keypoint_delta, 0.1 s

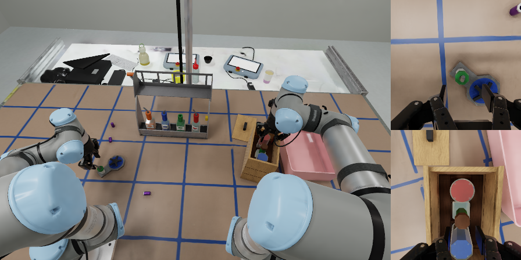R 327 737 537, -2 100 0, 96 2 -29, 42. L -451 843 483, 0 100 0, 6 0 100, 57. Camera 949, 1 78 63, 100 -1 0

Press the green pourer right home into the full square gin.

R500500500504500499496500501 L500510500498501469502501531
